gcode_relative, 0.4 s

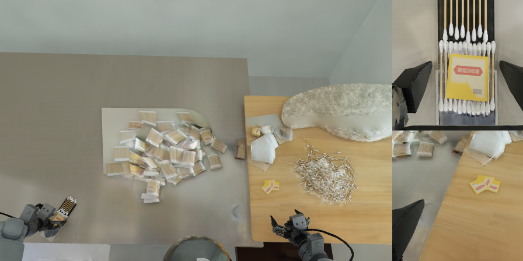R 301 -345 244, 78 20 -59, 25 -97 1, 98. L 317 606 11, 38 -18 -91, -43 -91 0, 73. Camera -1 14 1424, 49 -1 -87, 1 -100 2

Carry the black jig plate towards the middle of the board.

T2 G91 G1 X0.2 Y0.6 Z-1.8 A0.0 B0.0 C0.0 S71.8
